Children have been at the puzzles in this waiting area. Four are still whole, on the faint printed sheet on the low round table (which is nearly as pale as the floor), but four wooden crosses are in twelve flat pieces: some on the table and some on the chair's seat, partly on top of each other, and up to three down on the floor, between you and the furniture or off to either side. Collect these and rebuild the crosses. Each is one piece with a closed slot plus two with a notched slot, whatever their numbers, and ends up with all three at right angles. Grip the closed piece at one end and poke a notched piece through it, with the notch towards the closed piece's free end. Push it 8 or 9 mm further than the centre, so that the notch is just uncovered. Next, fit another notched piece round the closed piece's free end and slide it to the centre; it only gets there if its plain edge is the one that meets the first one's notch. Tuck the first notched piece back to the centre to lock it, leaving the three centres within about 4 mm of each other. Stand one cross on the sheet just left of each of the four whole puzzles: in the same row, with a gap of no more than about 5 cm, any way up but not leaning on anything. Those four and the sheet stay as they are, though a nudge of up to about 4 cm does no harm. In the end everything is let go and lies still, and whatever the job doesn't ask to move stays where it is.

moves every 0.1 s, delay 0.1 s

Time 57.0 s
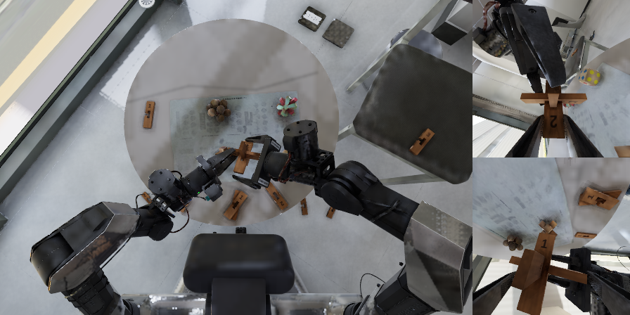C582 R499644268426562524467497406093 L496649272578510561515593466024

R504502506
R503502506
R503502507
R503503507
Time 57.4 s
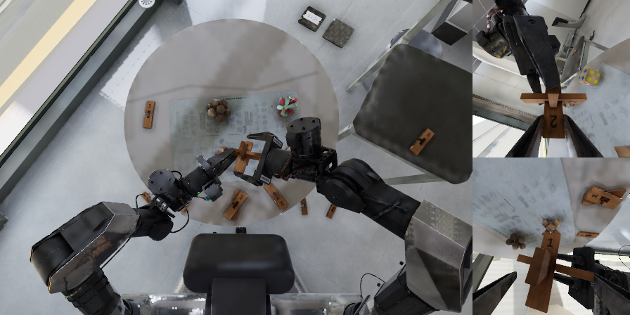C582 R500643270425561524467497406093 L496649272578510561515593466024

R504503508
R504503508
R504503507
R503502505
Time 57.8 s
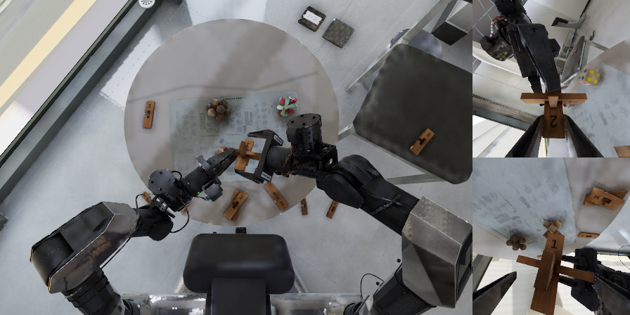C582 R500644272425562524467497406093 L496649272578510561515593465024

R503501503
R503501503
R502501503
R502501503
R502501502
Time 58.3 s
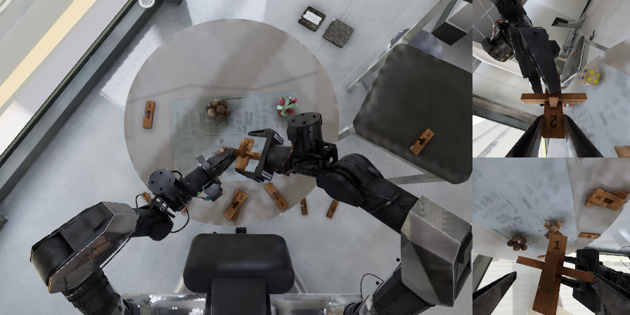C582 R501644272425562524467497406093 L496649272578510561515593465024

R502501502
R502501502
R501500502
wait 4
R502499497
R503497494
R512493492
R521487491
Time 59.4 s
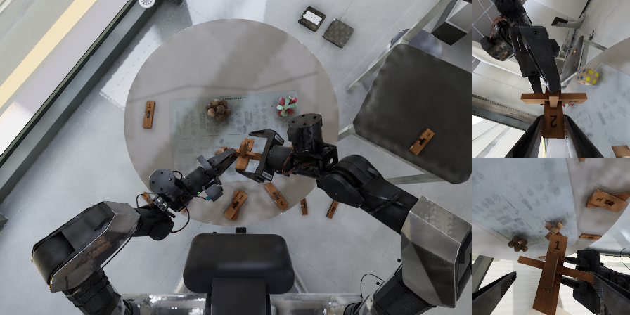C582 R503645271426563525466498406094 L496650272579511561515592465024

R530485491501497498500
R535486491501494495500
R532488492501494494500
R532492496502494493500 L493497505499499502490
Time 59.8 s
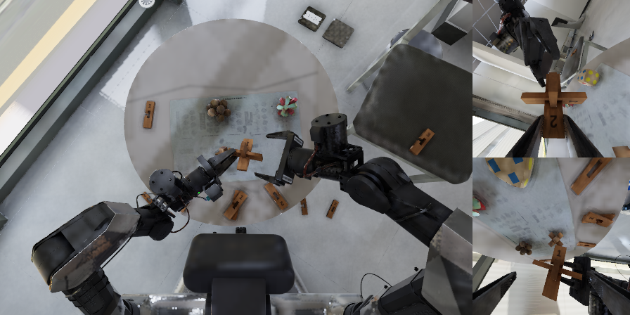C582 R516642270430568523471503404094 L496650272579511561515593465024

R533497496502492492500 L487496510497497504490
R533499497502492491500 L483492512498496504490
R533500499502493491460 L476491517499494505490
R534502500502492491460 L470496519498494507490
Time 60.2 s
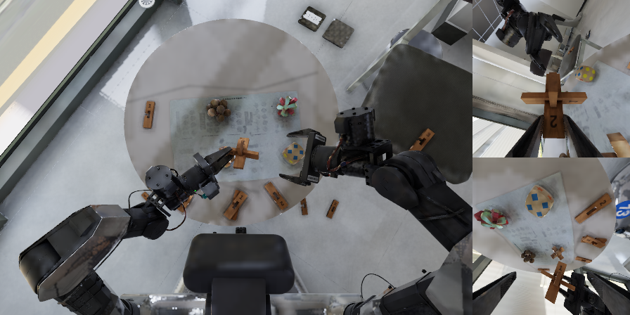C582 R529642269438576520483511402081 L492650274576518562510591460024

R533504500501493491465 L469498519498494507490
R532506501501493491484 L467499519498493508490
R532508501501492490494 L466501519497493508490
R531509501501493491500 L466501519497493508490
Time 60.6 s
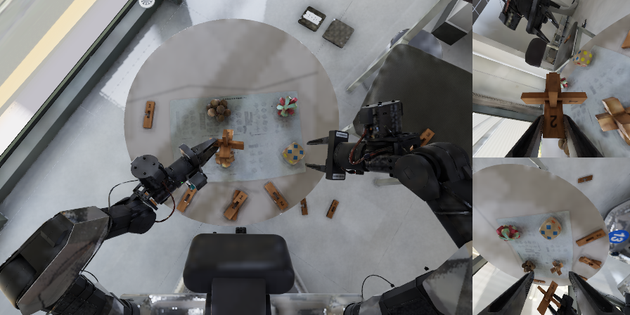C582 R544643270449584517496518402047 L481651281569530565503590456024

R531509502501493491500 L465501519498493508490
R533509502501492490500 L465503518497493508490
R531509502501493491500 L466505518497494508490
R531509502501494491500 L466505518497494509490
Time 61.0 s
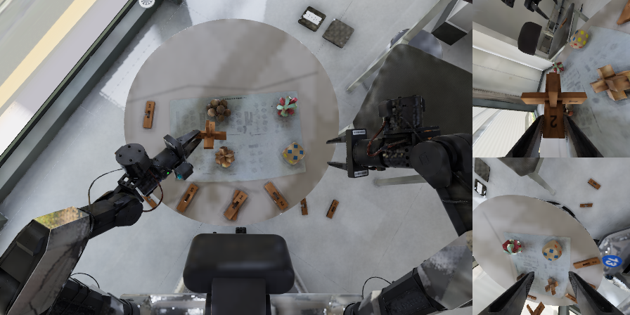C582 R558646272460590516510522403047 L469654287561540568496587452024

R533510502501493491500 L465506518497494509490
R531509502501493491500 L466505517497494509490
R531510502501494491500 L466506517496494509490
R532510502501493491500 L465506517496494509490
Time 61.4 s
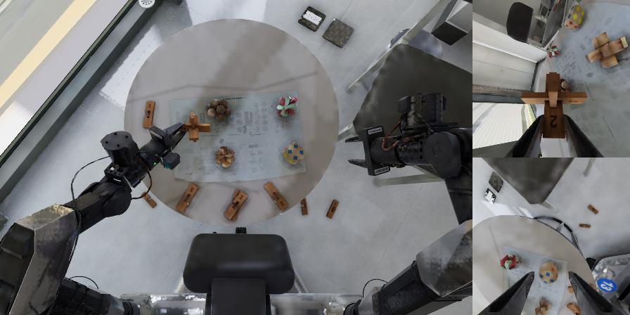C582 R571650273473595516523523406047 L458656292551551569489584447024

R531509501501493491500 L466506517497494509490
R531509502501493491500 L466508517496494509490
R531509502502493491500 L466511517495494510490
R530509502501494491500 L466511517496494510490
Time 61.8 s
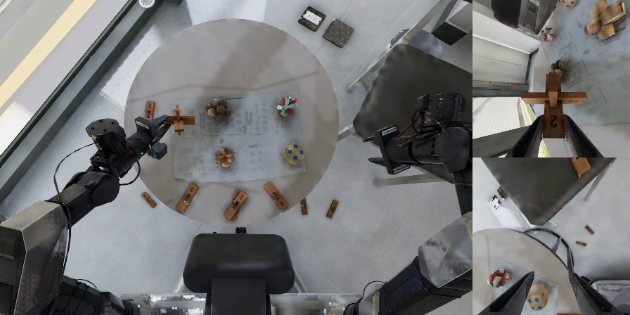C582 R586652275486597517537521410047 L446658298540559570483580442024

R530510501501493491500 L469510520496495509490
R532510503502492491500 L471510523495495509490
R531510502502493492500 L473510525495495509490
R530510501502494492500 L496506518495495510490
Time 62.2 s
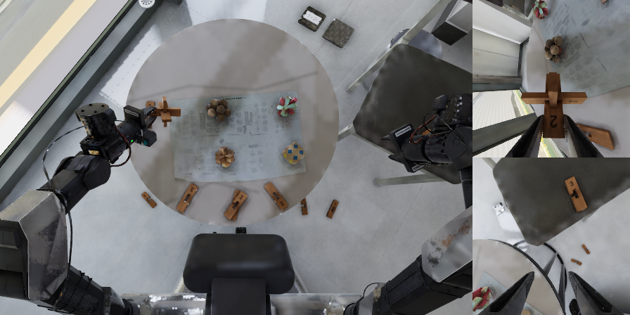C582 R600655276499598521550518415047 L436659306529566569477575437024

R531511501502493491500 L517503512494495510490
R529510501501493492500 L534498508495498507490
R529510502502493492500 L537501506496499507490
R531512503502493491500 L537507504495498507490
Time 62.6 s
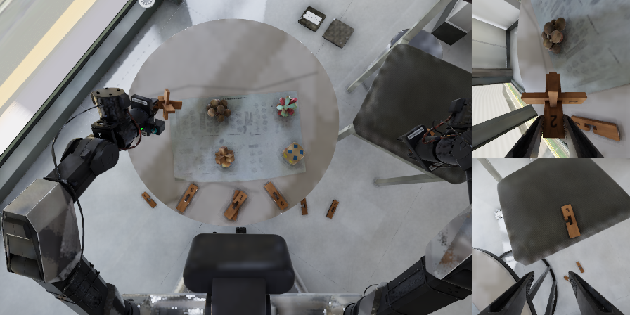C582 R613658278512596525561513422047 L442658310514573567472567432024

R529513500501494492500 L536513502494499507490
R527515501502494492500 L527520502496500505490
R524516501502493493500 L515524500497500503490
R518516500501494495500 L506524499497500502490
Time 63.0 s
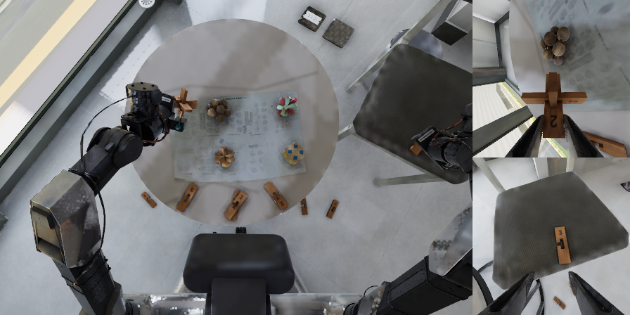C582 R626662279523592531570506429047 L452662311508577564469562429024

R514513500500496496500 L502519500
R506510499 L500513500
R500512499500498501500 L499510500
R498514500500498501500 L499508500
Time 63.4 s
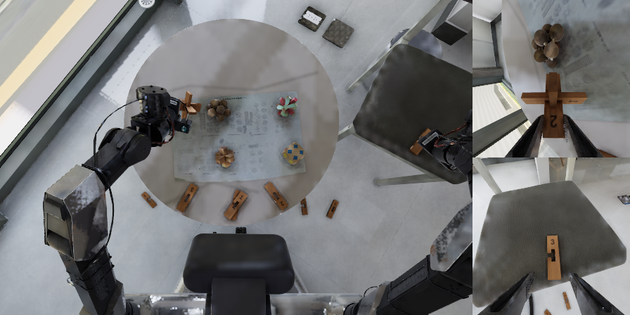C582 R632665280528590533572503431047 L453667311507577563468561428024

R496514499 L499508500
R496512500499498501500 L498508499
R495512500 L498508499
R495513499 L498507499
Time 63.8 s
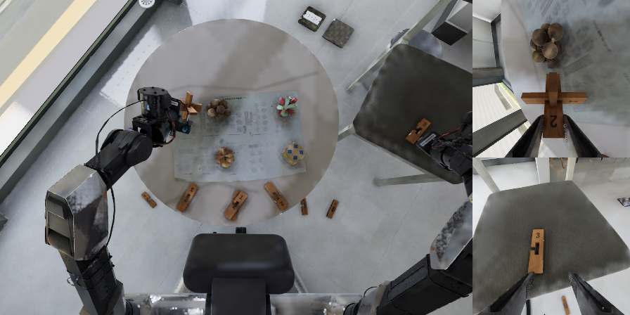C582 R634669279529590533573501432047 L453668311507577563468562428024

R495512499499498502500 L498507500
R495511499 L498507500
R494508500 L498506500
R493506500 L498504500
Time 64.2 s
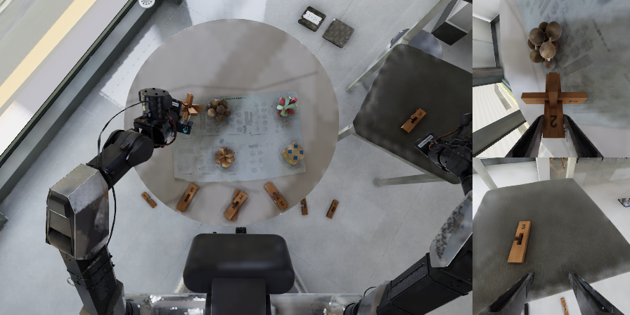C582 R634671279529590533573501432047 L453669311507577563468562428024

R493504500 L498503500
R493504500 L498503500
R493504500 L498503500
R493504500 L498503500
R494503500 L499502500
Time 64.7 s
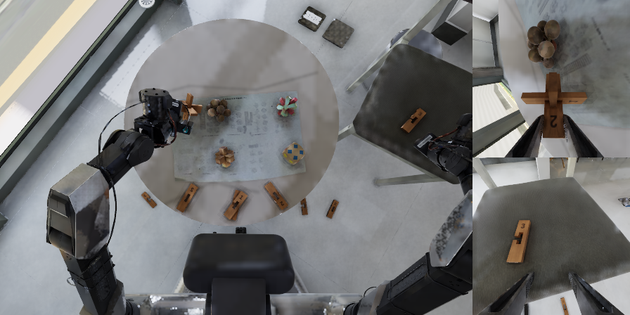C582 R634671279529590533574501432047 L453670311507578563468561428024

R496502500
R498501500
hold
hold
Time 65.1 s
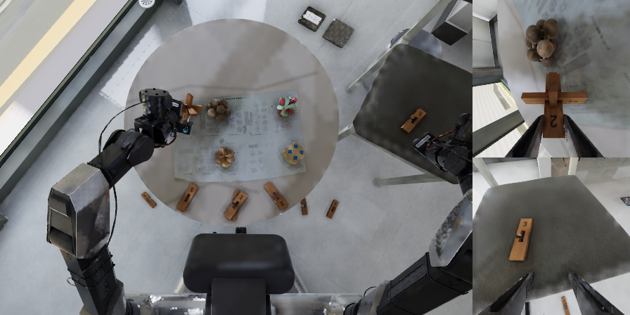C582 R633672280528590533574502433047 L453670311507578563468561428025

hold
R498497506501500498500 L500500500500499501526
R497494513501500497500 L500500500500499501526
R494490520501500496500 L500490494500500500522
R494488525502500496500 L499481488499500500505
R492489529502500496500 L500473479499495495500
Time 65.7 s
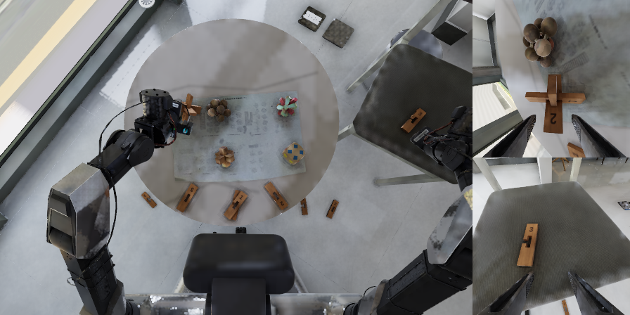C582 R631669286532588534574499433047 L452669309505579561468559426049

R493490531502501495500 L501470473499490490500
R493501528502500496500 L501477466497488488500
R494511522502500497500 L501483464497486487500
R497519510 L501489463497486487500
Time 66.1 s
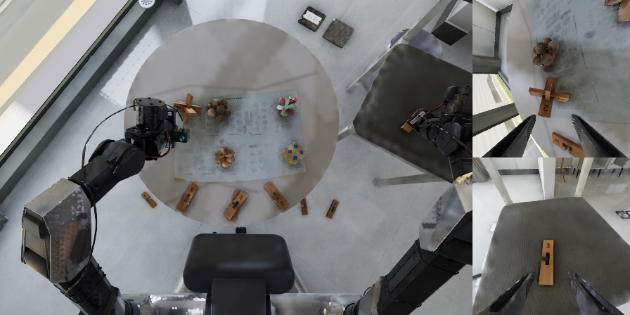C582 R629667296538585536573496432047 L452663297508581558492558419049

R498521503 L501492463497487487500
R501513499 L501494463496487487500
R500505499 L501496462496487487500
L502497463497487487500
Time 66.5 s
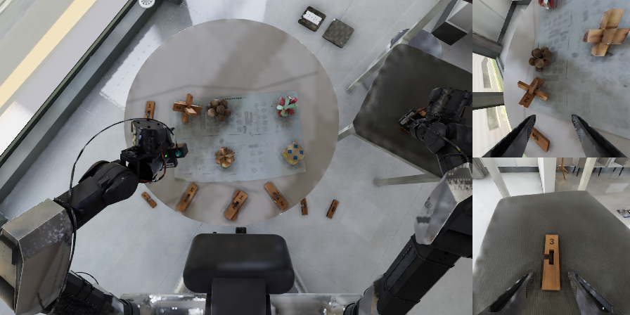C582 R629672297538586536573496432047 L452664283511584553519551416049

L502499463497486486500
L502499463497486486500
R501498500 L501500463496487487500
L502500463496487487500
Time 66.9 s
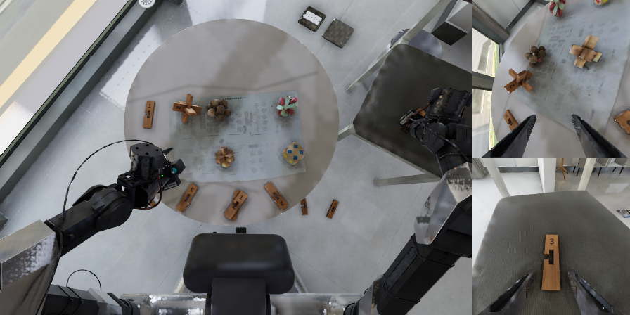C582 R629672297538585536573496432047 L453666268516585550545539420049

L502500464497487486500
L502502463497487486500
L501502463496487487500
L502504464496487487500
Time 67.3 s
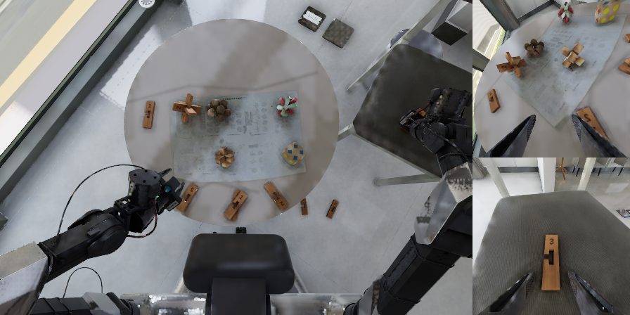C582 R629672297538585536573496432047 L453668254522585548567523429049

L502504466497487487500
L501502477498493492500
L501503481499494493500
L501505482499492492500
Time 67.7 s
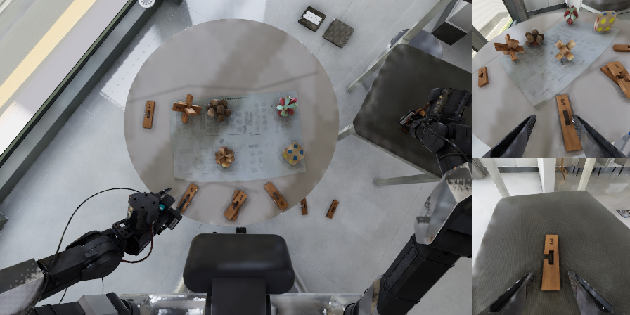C582 R629672297538585536573496432047 L454670245527583549579510440049

L500508479497493493500
L500505486498496495500
L500506493500498497500
L501508496500498498500
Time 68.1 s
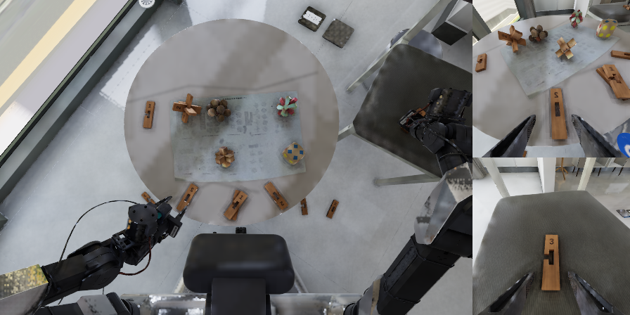C582 R629672297538585536573496432047 L454672239530582549584502445049

L500510496
L500510496499499500500
L500510496499499499500
L500509497
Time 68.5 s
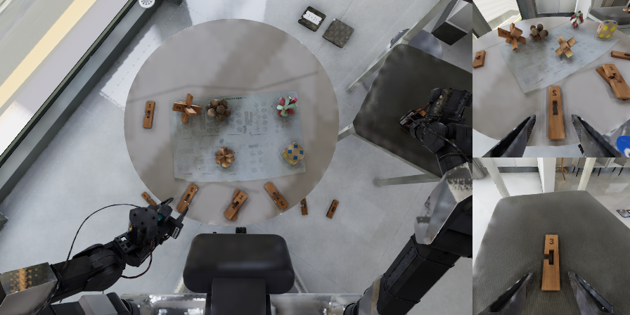C582 R629672297538585536573496432047 L454675238531581549585500447049

L499509497499498500500
L499507498
L499505498
L499502499
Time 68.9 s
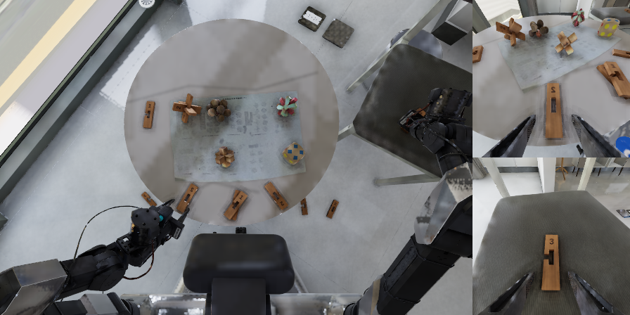C582 R629672297538585536573496432047 L454677237531582549585499448049

hold
hold
hold
R500505500501501499500 L499505499
R500509500 L499509497
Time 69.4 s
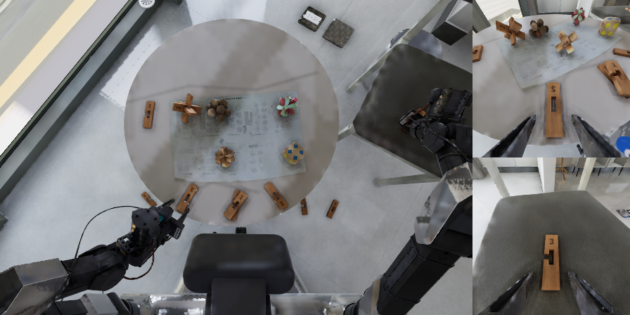C582 R629673297539585536572496431047 L454678237531581549586499448049

R499509499500501500500 L499508497
R499507500 L499508497
R499507500501501500500 L500507498
R499508500 L499509498
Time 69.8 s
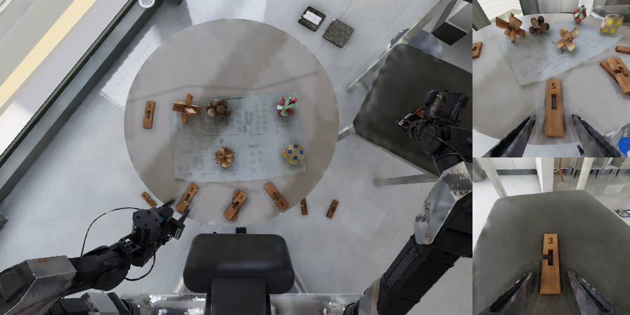C582 R629675297540584537571496430047 L454680237530581550586499449049

R498507499 L500509498
R499505500 L499510499
R499506499 L500509498
R499504500500500500460 L499506498499501501460
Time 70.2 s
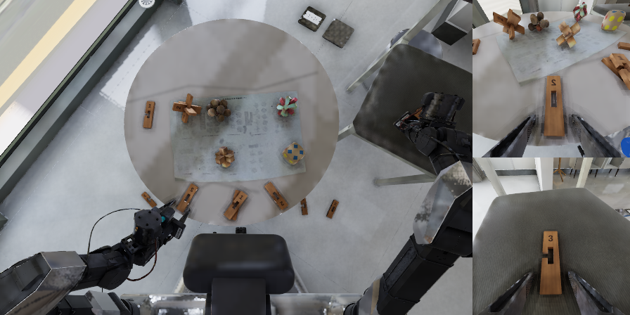C582 R629677297540584537571497430047 L454683236530581550586499449049

R499503499499500500460 L500503499499501501460
R499502500499500500467 L500501500500501500464
R500502500500500500476 L500500500500501500476
R499502500500500500476 L500501500500501500476
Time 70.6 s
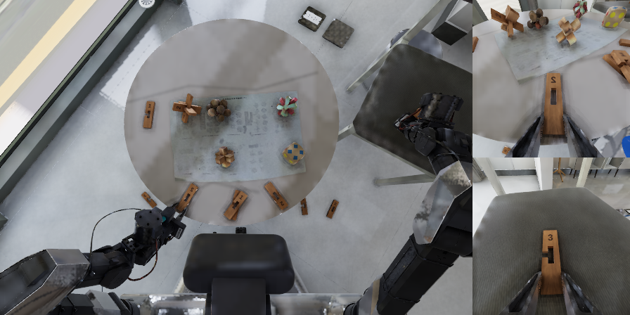C582 R629677297541584537571496430025 L454684236530582549586499448024

R499501500500500500476 L500500500500500500476
hold
hold
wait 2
R499490500 L501490500
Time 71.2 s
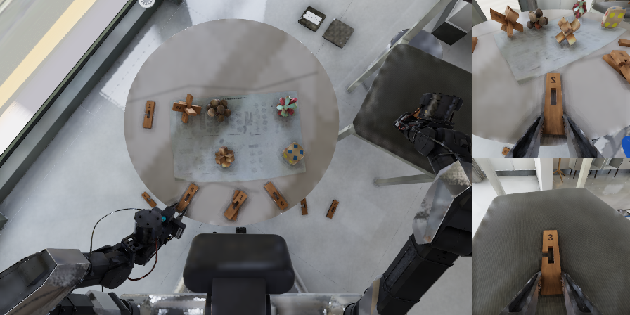C582 R629677297541584537571496430025 L454684236530582549585499448024

R499479500500499499490 L501479501498499500490
R490473497502493494490 L503475502493494497490
R483469496505486490490 L508473508490489493490
R473472491505484489490 L511475512489487492490
